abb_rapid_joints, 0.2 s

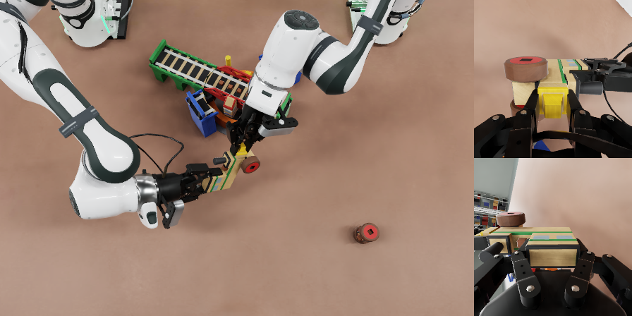R joints 0 55 33 -78 43 122 -42, 605 -51 154, -28 83 -48, 42 -35 -84, 64. L joints -49 21 5 -113 5 167 -73, 546 18 233, 43 -35 -84, 29 -82 49, 31. Camera 859 22 1059, -33 -1 -94, 0 100 -1
T_ROB_R: MoveAbsJ [-0.4,55.3,32.7,-78.3,42.8,121.9,-41.5], vmax, fine, tool0;
T_ROB_R: g_MoveTo 64.1;
T_ROB_L: MoveAbsJ [-48.5,21.4,4.6,-113.1,5.3,167.1,-73.0], vmax, fine, tool0;
T_ROB_L: g_MoveTo 31.1;

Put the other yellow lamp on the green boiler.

T_ROB_R: MoveAbsJ [-0.3,55.3,32.8,-78.3,42.8,121.7,-41.7], vmax, fine, tool0;
T_ROB_R: g_MoveTo 24.1;
T_ROB_L: MoveAbsJ [-48.4,22.3,4.5,-112.5,5.2,167.4,-73.0], vmax, fine, tool0;
T_ROB_L: g_MoveTo 0.1;
